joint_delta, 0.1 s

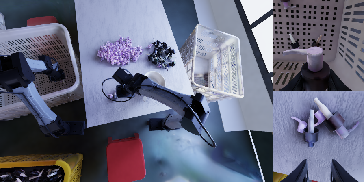R joints 52 96 67 -49 -12 50, 185 -17 504, -2 31 -95, 6 -95 -31, 29. L joints 21 140 75 -18 1 -1, 380 452 264, 11 3 -99, 37 -93 2, 29. Camera 29 -15 1157, 26 -15 -95, -4 -99 14

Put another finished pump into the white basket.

R525513498536507571501 L514676608572492516490
